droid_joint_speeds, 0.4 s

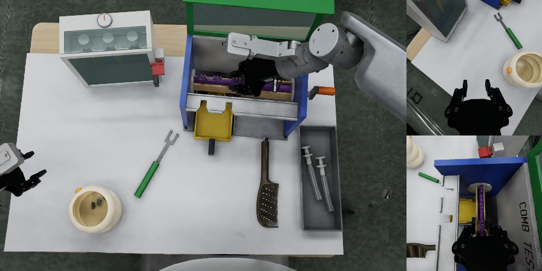R joints 90 32 -110 -75 60 19 44, 492 -32 168, 5 62 -78, 100 -9 -1, 25. L joints 67 60 -57 -113 -26 16 -59, 300 400 168, 45 -44 -78, -81 -58 -14, 39. Camera 176 40 1036, 22 0 -98, 1 -100 0

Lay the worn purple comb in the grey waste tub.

[0.00, -0.01, 0.00, 0.01, 0.01, 0.01, 0.01, 1.00, 0.00, 0.00, 0.00, 0.00, 0.00, 0.00, 0.00, 0.42]
